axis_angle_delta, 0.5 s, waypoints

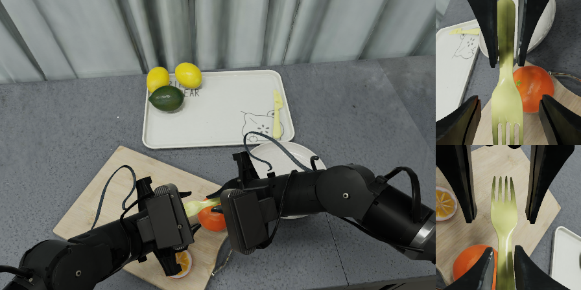R 255 21 153, 29 71 -64, 79 19 58, 12. L 247 70 142, 54 -61 -58, -82 -22 -53, 45. Camera 16 40 638, 59 -5 -81, -8 -100 0

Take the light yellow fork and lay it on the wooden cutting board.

right position: 0.1 0.0 0.0; rotation: -0.34 -0.94 -0.09 0.3; gripper: 0.0
left position: 0.1 0.2 0.0; rotation: 0.21 -0.98 -0.07 1.9; gripper: 4.4
